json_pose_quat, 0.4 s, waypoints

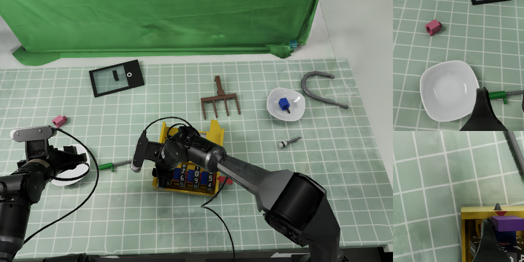R 260 102 81, 5 35 -94, 99 -13 0, 40. L 264 326 196, 64 7 -77, 12 -99 0, 38. Camera -1 -1 860, 44 0 -90, 0 -100 0
{"right": {"position": [0.260, 0.102, 0.081], "rotation": [0.117, -0.741, -0.648, -0.134], "gripper": 0.040}, "left": {"position": [0.264, 0.326, 0.196], "rotation": [0.019, -0.938, -0.058, -0.342], "gripper": 0.038}}

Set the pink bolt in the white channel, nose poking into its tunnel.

{"right": {"position": [0.258, 0.091, 0.112], "rotation": [0.116, -0.741, -0.647, -0.137]}, "left": {"position": [0.264, 0.326, 0.197], "rotation": [0.020, -0.937, -0.058, -0.343], "gripper": 0.039}}
